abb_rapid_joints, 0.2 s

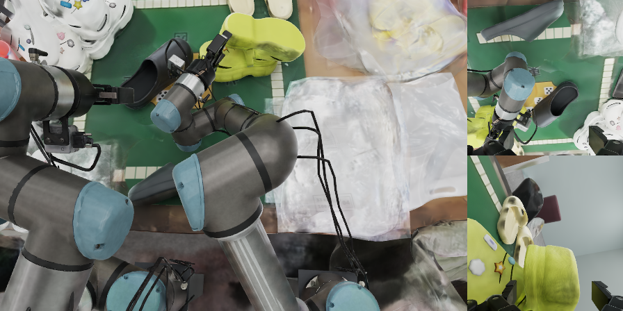R joints 121 -39 89 -214 -147 -243, 691 77 181, 88 -45 -16, 4 -26 96, 87. L joints 72 -126 111 -103 -82 -15, 380 283 421, 48 -1 -87, 2 100 0, 88. Camera 74 6 975, 33 4 -94, 5 -100 -2
T_ROB_R: MoveAbsJ [120.8,-38.9,89.3,-213.7,-146.5,-243.4], vmax, fine, tool0;
T_ROB_R: g_MoveTo 87.2;
T_ROB_L: MoveAbsJ [71.6,-125.8,110.8,-103.2,-82.0,-15.2], vmax, fine, tool0;
T_ROB_L: g_MoveTo 87.6;

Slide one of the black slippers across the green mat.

T_ROB_R: MoveAbsJ [120.9,-52.4,99.0,-199.7,-139.4,-245.5], vmax, fine, tool0;
T_ROB_R: g_MoveTo 87.6;
